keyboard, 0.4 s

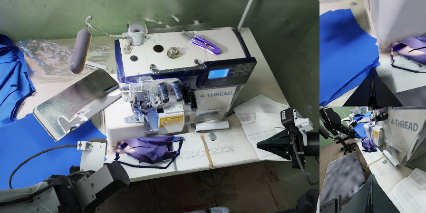R 308 596 260, -87 48 15, 26 19 95, 0. L -114 691 231, -1 72 69, 100 1 0, 0. Camera 709, 6 85 52, 100 -8 0

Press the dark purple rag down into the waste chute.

L> d15 r1 w3 i2 q1
